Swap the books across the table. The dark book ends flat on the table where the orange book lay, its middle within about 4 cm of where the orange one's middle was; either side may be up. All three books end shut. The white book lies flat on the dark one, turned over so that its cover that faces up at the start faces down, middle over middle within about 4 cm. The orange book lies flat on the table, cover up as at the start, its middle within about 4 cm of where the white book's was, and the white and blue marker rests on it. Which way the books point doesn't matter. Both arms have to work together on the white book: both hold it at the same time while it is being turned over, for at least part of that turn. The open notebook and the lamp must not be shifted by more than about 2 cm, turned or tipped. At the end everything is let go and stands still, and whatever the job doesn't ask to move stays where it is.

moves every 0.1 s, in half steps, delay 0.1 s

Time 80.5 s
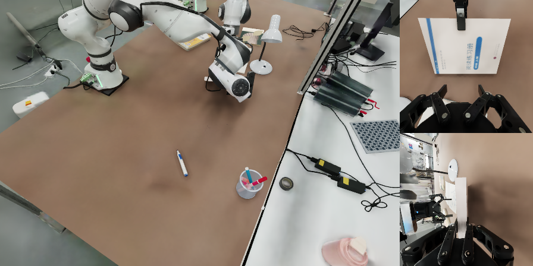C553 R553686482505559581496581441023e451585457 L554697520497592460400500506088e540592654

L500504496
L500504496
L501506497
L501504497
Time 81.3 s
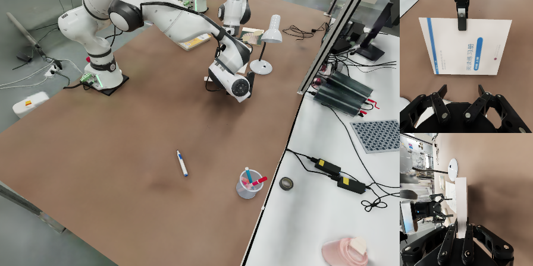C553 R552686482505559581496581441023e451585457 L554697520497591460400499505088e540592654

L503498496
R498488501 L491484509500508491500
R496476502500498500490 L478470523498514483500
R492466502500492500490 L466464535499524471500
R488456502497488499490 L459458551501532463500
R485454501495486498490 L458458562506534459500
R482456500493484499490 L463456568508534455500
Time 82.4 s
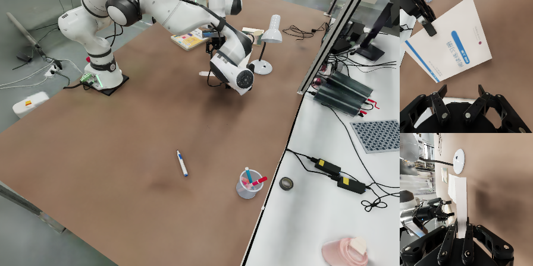C553 R547678485495559581502581441023e450581459 L542690526513590459411529534088e529579658

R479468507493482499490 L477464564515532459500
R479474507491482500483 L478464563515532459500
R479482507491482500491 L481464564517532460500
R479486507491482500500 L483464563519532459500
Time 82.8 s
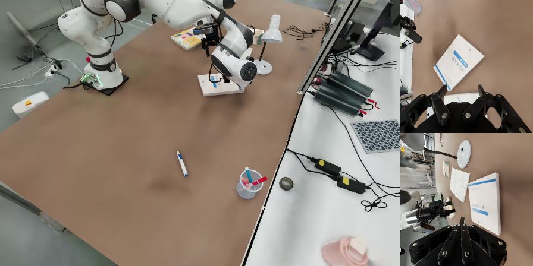C553 R543672487488559580505580441000e449578461 L536687531523588460425543550088e522574660

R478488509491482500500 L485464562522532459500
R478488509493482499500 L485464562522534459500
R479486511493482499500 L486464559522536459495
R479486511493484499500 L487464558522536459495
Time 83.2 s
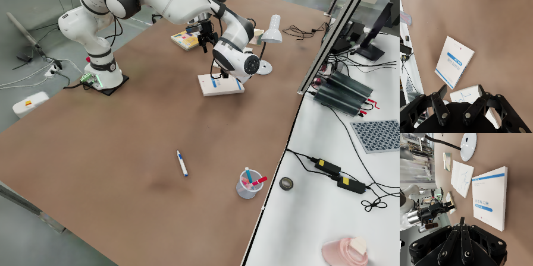C553 R539668490481560578509580441000e448576462 L531684536532587462443550565088e516570663

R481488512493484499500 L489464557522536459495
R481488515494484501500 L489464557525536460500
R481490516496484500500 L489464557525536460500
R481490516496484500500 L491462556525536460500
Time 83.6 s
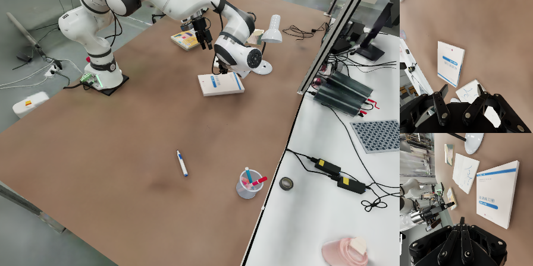C553 R536665494475560576512580441000e448575464 L526681541541584464465551579083e512566666

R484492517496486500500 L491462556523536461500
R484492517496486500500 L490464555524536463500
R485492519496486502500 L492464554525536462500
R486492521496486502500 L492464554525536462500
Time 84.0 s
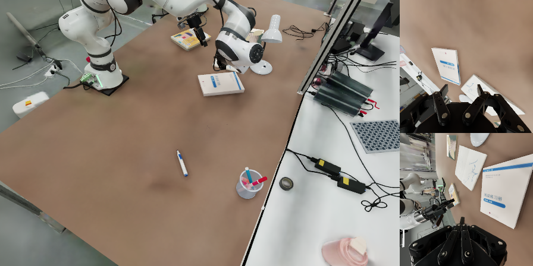C553 R533662498469558575514581443000e448574465 L522679545548580465489546588083e509564668

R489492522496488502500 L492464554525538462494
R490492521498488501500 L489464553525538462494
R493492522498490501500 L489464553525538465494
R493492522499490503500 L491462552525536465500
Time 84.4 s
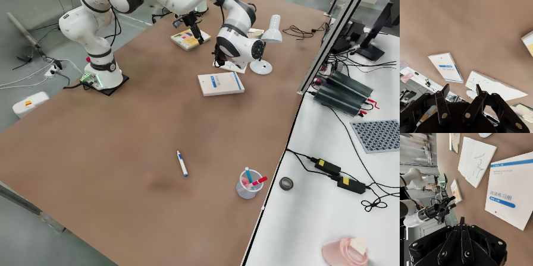C553 R530660503463556574515582445000e449573467 L518676549554576464512535593077e506562671

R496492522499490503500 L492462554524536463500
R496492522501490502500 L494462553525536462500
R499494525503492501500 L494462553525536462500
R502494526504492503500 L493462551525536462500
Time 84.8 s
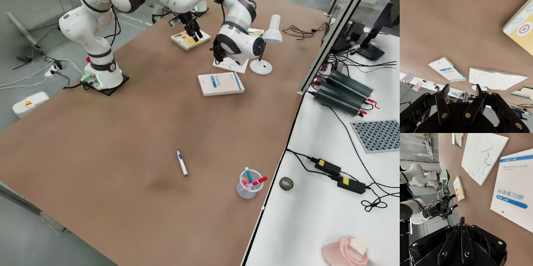C553 R527657508458553574515584448000e449573468 L514674553559571462534521592077e504559674

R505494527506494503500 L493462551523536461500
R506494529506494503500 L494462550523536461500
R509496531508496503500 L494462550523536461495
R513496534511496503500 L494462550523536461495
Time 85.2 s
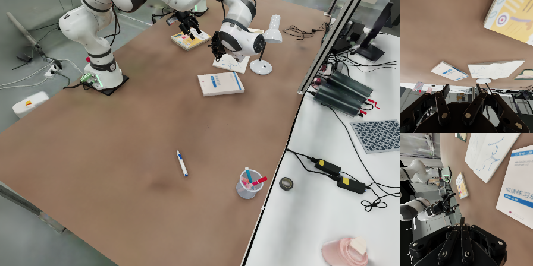C553 R525655512454550573515586450000e449573469 L510671557563565458552504585076e502557677

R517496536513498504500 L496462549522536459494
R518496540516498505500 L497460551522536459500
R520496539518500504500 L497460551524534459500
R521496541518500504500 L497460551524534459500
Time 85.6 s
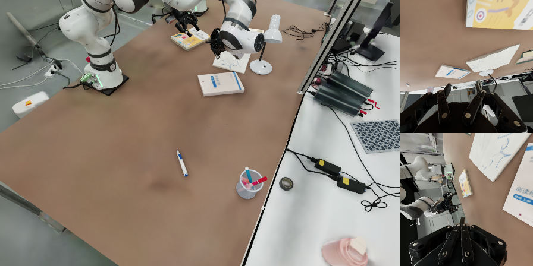C553 R523653517450546573514588454000e450574470 L507669561566559453566486574070e500555680

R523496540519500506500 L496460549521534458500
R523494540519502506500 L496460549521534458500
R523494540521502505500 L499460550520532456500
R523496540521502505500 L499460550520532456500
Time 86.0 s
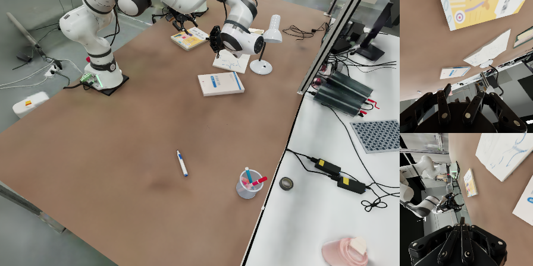C553 R522652523447539576511591461000e452576470 L504666566568552448572466560070e499553683

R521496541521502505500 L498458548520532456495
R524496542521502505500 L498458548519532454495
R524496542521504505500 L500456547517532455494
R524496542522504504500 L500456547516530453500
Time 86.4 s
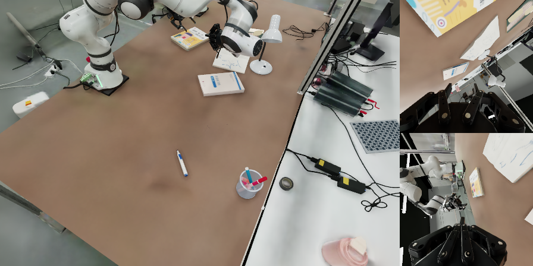C553 R521650529445531578508595469000e454579470 L501663570568543441572446544065e498552686

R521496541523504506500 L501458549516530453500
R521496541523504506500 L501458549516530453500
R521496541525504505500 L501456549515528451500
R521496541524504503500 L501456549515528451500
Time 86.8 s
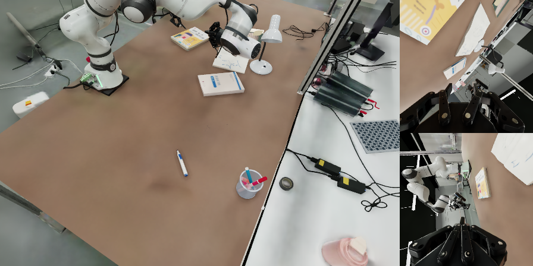C553 R521648534445522580505597477000e455581470 L498661574567534434565429529064e497550689

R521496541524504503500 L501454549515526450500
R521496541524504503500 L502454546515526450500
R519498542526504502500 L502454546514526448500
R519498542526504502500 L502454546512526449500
